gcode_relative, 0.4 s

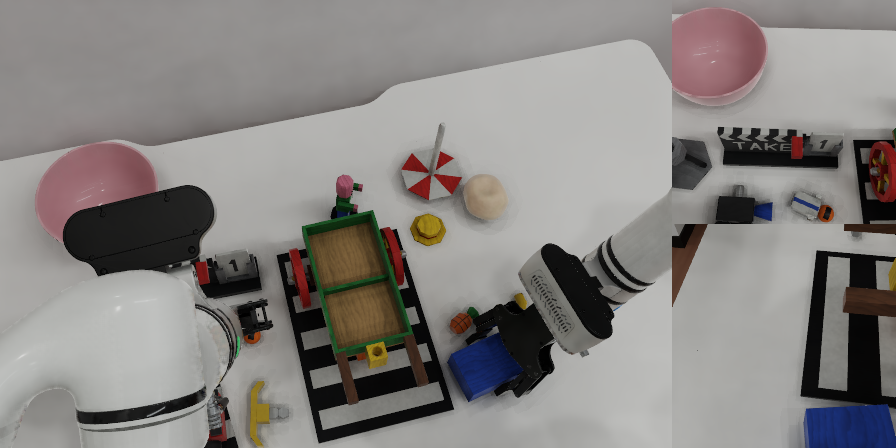R 289 -166 21, -8 49 -87, 98 18 0, 60. L 348 113 194, 42 -7 -91, -2 -100 6, 12. Camera 111 68 804, 45 -11 -89, -25 -97 0

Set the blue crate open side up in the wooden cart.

T1 G91 G1 X0.0 Y0.3 Z0.2 A0.0 B0.0 C0.0 S18.6
T2 G91 G1 X0.0 Y0.0 Z0.0 A0.0 B0.0 C0.0 S11.6
